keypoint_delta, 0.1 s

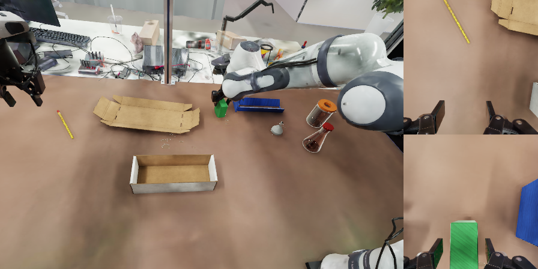R 182 641 750, -6 97 24, 96 0 27, 60. L -429 418 413, 0 100 0, 99 0 16, 59. Camera 717, 10 76 64, 99 -13 0

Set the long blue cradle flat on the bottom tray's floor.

R499499501496500497504501500 L500500500504500501495500499
